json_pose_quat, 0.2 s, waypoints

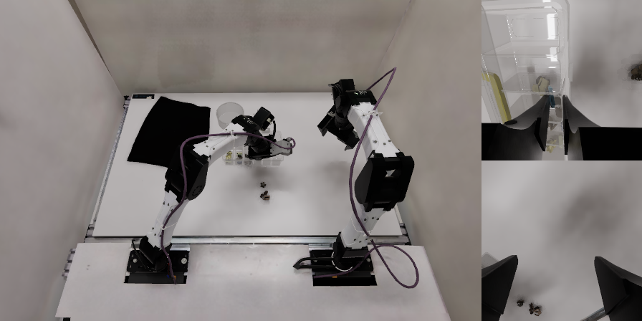R 388 -316 166, 29 -29 -91, -70 -71 1, 86. L 387 -48 59, 14 -42 -90, -98 7 -18, 15. Camera -183 23 954, 52 1 -85, 0 -100 -1
{"right": {"position": [0.388, -0.316, 0.166], "rotation": [0.083, 0.906, -0.369, 0.193], "gripper": 0.086}, "left": {"position": [0.387, -0.048, 0.059], "rotation": [0.091, 0.650, -0.725, 0.207], "gripper": 0.015}}

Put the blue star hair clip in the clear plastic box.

{"left": {"position": [0.402, -0.042, 0.055], "rotation": [0.073, 0.665, -0.709, 0.221], "gripper": 0.008}}
